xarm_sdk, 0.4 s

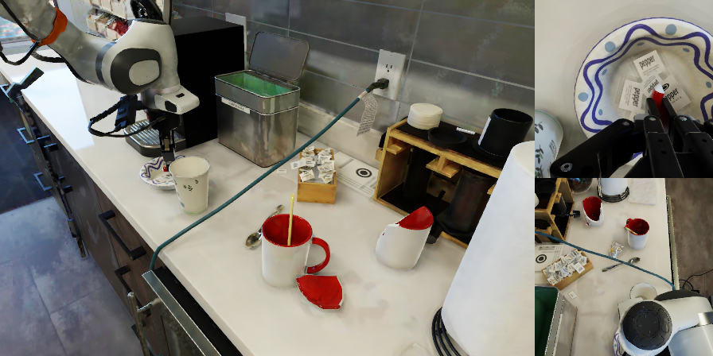R 557 191 46, -2 2 -100, 44 90 1, 10. Camera 246 -576 533, 53 64 -55, 78 -63 1
arm.set_servo_cartesian([557.1, 191.1, 45.9, 179.4, -1.3, 154.1])
arm.set_gripper_position(92)

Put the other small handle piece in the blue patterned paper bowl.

arm.set_servo_cartesian([550.0, 182.0, 34.6, 179.8, 0.1, 153.8])
arm.set_gripper_position(25)
